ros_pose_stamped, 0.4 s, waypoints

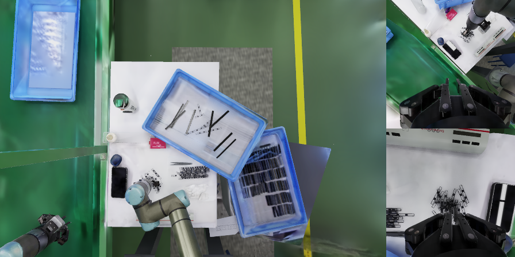R 476 157 43, 0 0 -100, -7 100 0, 7. L 369 440 349, 0 1 -100, -72 -70 0, 23. Camera 707 -73 1323, 4 0 -100, 0 -100 0
right_pose: {position: {x: 0.4758, y: 0.1566, z: 0.0432}, orientation: {x: 0.036, y: -0.999, z: 0.000, w: 0.000}}
right_gripper: {position: 0.0069}
left_pose: {position: {x: 0.3689, y: 0.4395, z: 0.3491}, orientation: {x: -0.921, y: 0.389, z: 0.002, w: 0.003}}
left_gripper: {position: 0.0229}

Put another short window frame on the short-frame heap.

right_pose: {position: {x: 0.4754, y: 0.1568, z: 0.0435}, orientation: {x: 0.042, y: -0.999, z: 0.000, w: 0.001}}
right_gripper: {position: 0.0226}
left_gripper: {position: 0.0227}
